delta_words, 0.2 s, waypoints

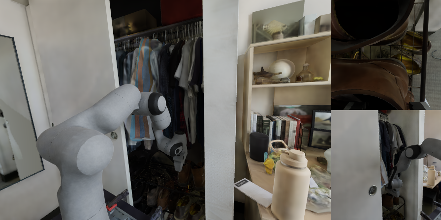R 89 583 910, 4 98 17, -39 17 -90, 40. Camera 490, -1 17 99, 100 6 0

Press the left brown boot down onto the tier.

R right 1 down 17 near 1 tipright 1 close 2
